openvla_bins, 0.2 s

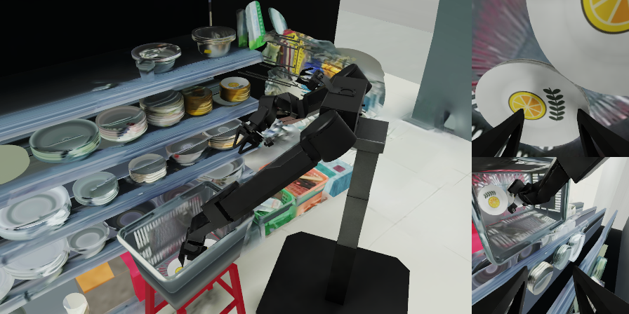R 9 -33 1537, -64 76 -7, -41 -41 -81, 50. L -183 442 1612, -19 86 48, 98 21 2, 58. Camera 844, 0 -83 -56

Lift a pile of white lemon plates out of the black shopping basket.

128 128 128 128 128 128 128 119 127 128 123 122 136 151
